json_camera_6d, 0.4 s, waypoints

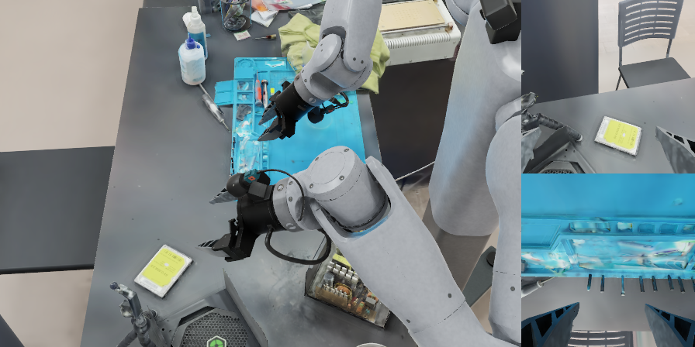R 3 -94 1334, -61 49 62, -3 77 -63, 45. L -78 80 959, -78 24 58, 21 -77 60, 83. Camera 1056, -1 -63 -78
{"right": {"position": [0.003, -0.094, 1.334], "rotation": [0.788, 0.406, 0.462, -0.028, 0.774, -0.632], "gripper": 0.045}, "left": {"position": [-0.078, 0.080, 0.959], "rotation": [-0.594, -0.585, -0.552, 0.208, -0.775, 0.597], "gripper": 0.083}}

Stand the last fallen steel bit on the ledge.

{"right": {"position": [0.007, -0.091, 1.318], "rotation": [0.782, 0.402, 0.475, -0.013, 0.774, -0.634], "gripper": 0.045}, "left": {"position": [-0.078, 0.080, 0.959], "rotation": [-0.594, -0.585, -0.552, 0.208, -0.775, 0.597], "gripper": 0.083}}
